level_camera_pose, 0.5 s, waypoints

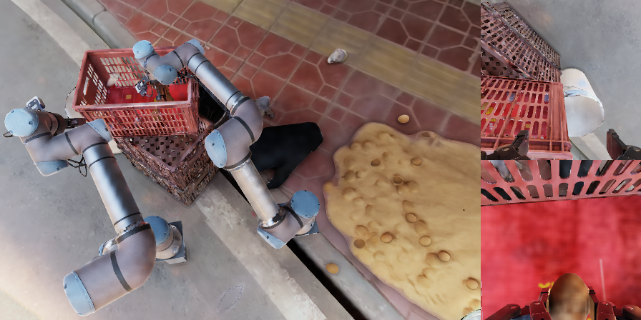R -337 1235 898, 10 99 -4, -6 -4 -100, 45. L -620 1009 623, -10 86 51, -99 -1 -17, 88. Camera 1650, 0 90 43, 100 0 0
R416809475510599496494496400045 L345752406490586551401499483088

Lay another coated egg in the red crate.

R416810474511599495495496400006
